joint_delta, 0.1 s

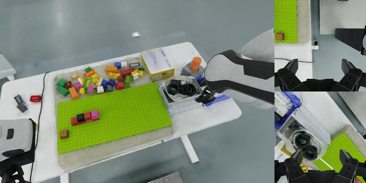R joints -5 -18 -11 -150 19 145 56, 453 -344 249, 28 17 -94, -74 67 -10, 72. L joints 0 -40 1 -155 0 113 44, 325 254 303, -3 -1 -100, -100 -2 3, 85. Camera 150 0 809, 54 -15 -82, -27 -96 0

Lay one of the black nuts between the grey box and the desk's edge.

R514601477550615561493501
